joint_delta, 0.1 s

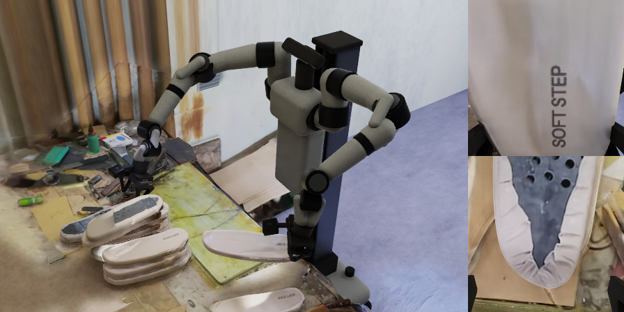R joints -80 28 -98 -61 114 30 9, 591 -195 77, 42 9 -90, 17 -99 -2, 89. L joints -99 83 -106 -102 60 46 -44, 315 357 144, 2 -28 -96, -52 -82 23, 73. Torso joints 464. Base. Camera 1060 1249 1250, -43 -70 -56, -85 52 0

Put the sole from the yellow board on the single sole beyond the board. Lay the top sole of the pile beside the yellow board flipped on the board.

R455552461414525476503501 L500507503493520486489459 B500500500
